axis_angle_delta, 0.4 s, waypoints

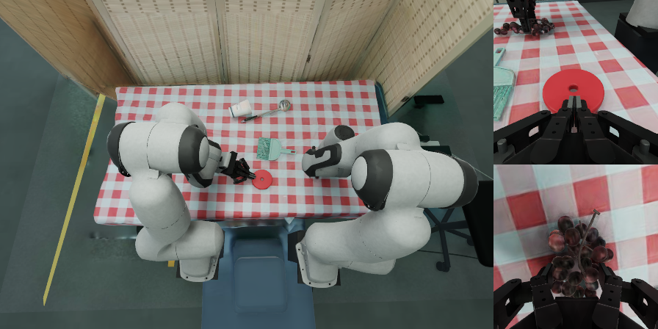R 372 -261 26, 0 2 -100, 19 98 2, 53. L 299 43 33, -16 -84 -52, -98 19 0, 1. Camera -13 50 1110, 32 1 -95, 4 -100 0

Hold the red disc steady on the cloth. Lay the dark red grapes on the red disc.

right position: -3.8 10.2 5.1; rotation: -0.06 -0.03 1.00 14.3; gripper: 1.3
left position: 0.2 0.2 -0.4; rotation: 0.97 -0.22 -0.14 0.4; gripper: 0.0
